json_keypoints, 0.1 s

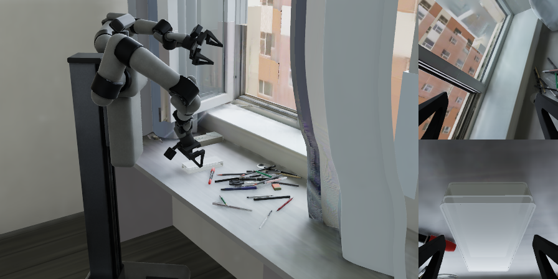R 236 121 35, 28 19 -94, -56 83 0, 90. L 316 175 474, 93 -14 -34, -34 -70 -63, 89. Camera 469 -1758 822, -9 94 -34, 100 9 0
{"right": {"points": [202.5, 97.8, 148.3, 266.8, 75.5, 35.2, 205.6, 166.4, 35.6]}, "left": {"points": [204.3, 191.8, 515.8, 297.2, 136.7, 440.2, 334.2, 213.0, 508.6]}}

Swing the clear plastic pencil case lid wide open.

{"right": {"points": [201.4, 95.3, 146.8, 264.2, 75.3, 33.7, 205.7, 162.1, 34.3]}, "left": {"points": [204.3, 191.8, 515.6, 297.1, 136.7, 440.0, 334.2, 212.9, 508.4]}}
